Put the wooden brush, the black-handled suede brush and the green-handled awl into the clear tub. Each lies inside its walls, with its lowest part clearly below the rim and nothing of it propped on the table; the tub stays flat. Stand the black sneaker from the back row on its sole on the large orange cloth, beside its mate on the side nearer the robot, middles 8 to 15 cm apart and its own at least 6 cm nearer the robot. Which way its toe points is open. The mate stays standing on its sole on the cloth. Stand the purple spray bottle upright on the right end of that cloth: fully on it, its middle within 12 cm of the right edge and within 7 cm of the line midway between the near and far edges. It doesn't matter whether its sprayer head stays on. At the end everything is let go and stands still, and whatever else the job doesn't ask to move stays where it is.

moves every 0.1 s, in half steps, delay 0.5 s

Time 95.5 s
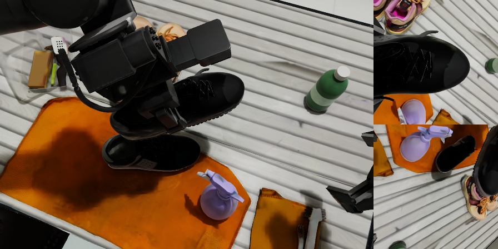C570 R563646286455582537563500577106e617580191 L492642309526596511528504404077e406584301

L451504441495512507490e471494478
L462504455497510505490e478496484
L478504474498506502490e487498488
L491502488e495500495
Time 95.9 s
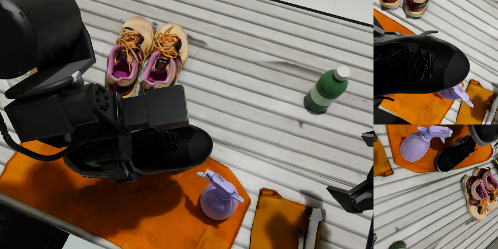C570 R563646286455582537563500577106e617580191 L476641288521598504510502401077e395580295

L497502495
hold
hold
hold
